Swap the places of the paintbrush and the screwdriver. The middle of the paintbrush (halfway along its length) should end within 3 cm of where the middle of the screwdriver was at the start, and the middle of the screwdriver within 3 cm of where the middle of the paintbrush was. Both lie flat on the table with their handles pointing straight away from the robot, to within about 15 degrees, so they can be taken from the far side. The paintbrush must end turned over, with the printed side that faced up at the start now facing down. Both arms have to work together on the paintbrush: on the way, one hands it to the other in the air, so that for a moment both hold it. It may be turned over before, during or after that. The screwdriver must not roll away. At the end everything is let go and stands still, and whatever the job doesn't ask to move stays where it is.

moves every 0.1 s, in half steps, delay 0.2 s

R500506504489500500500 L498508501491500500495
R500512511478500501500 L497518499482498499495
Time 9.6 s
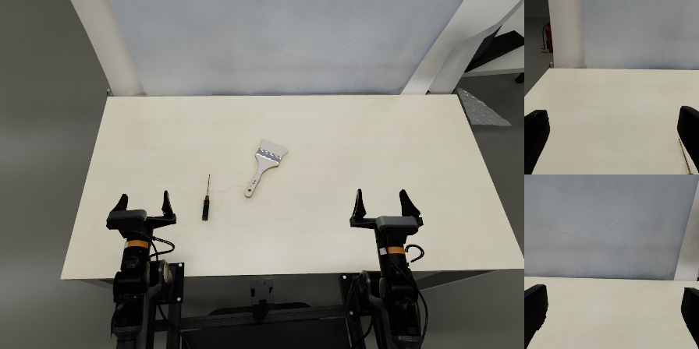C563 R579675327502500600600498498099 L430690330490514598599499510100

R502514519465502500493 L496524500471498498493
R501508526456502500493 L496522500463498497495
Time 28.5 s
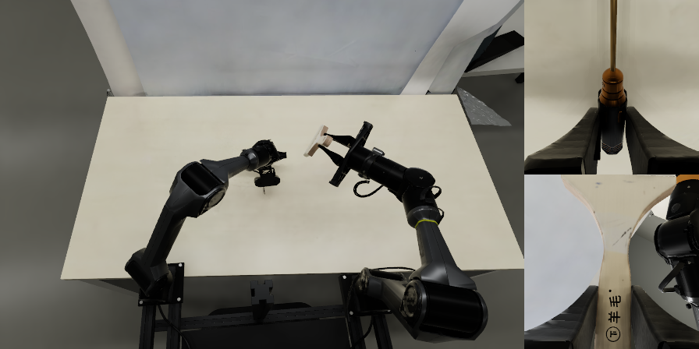C563 R542663354428525565453551428023 L504740384493592539401499485019

R494500496 L492502501
R497500497 L494502501
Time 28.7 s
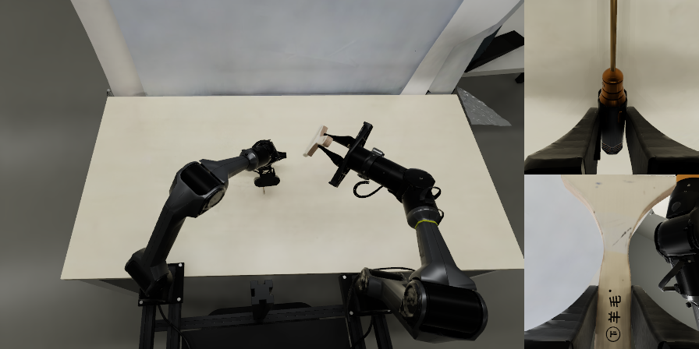C563 R542663354428524565453551428023 L504740384494592539401499486019

L494502501
L494502501
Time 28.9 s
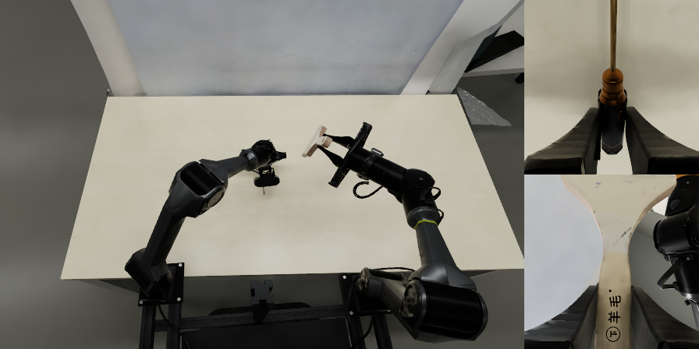C563 R541663353427524564453551428023 L504740384494592539401500486019

L496500500
hold
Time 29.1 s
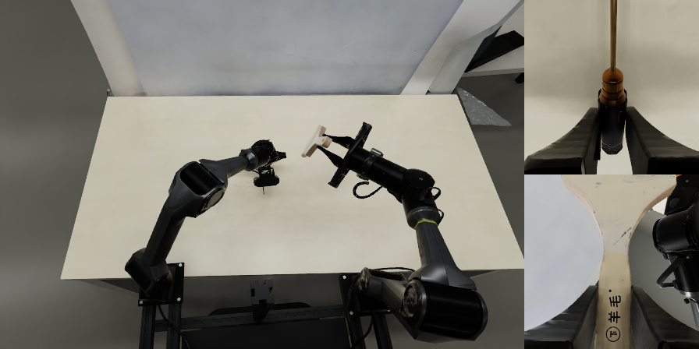C563 R541663353427524564453551428023 L504740384494592539401500486019

hold
hold
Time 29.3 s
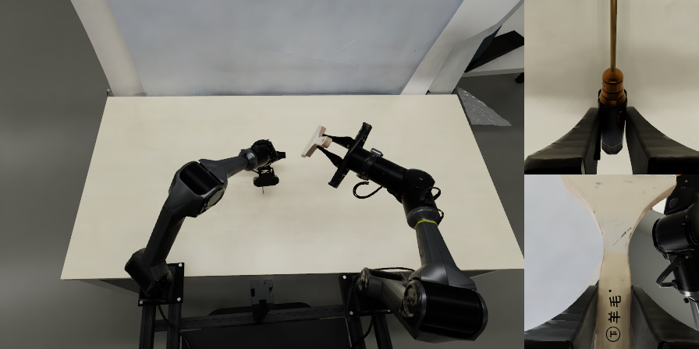C563 R541663353427524564453551427023 L504740384494592539401500486019

L502498499500500500514
L503496501500500500505
L503492501501500497514
L504488500501500497509
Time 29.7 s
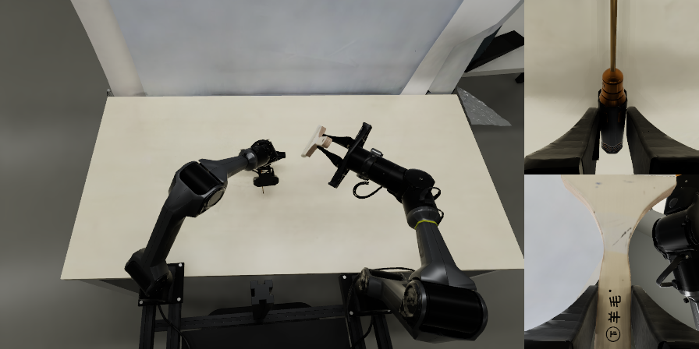C563 R541663353427524564453551427023 L503740384494592539401499486024

L506476499499496494515
L507466497497494488510
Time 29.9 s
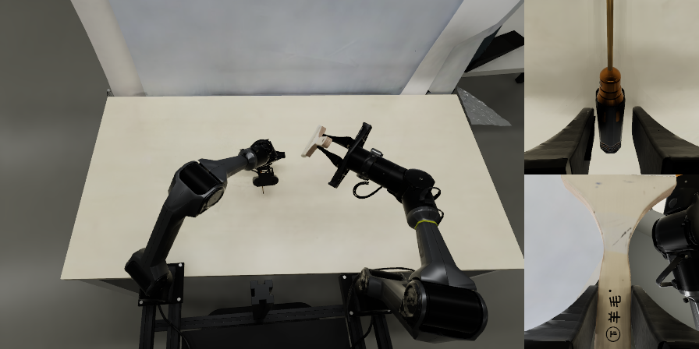C563 R541663353427524564453551427023 L503740384494592539401499486032

L509438491495488480505
L510412487494482472500
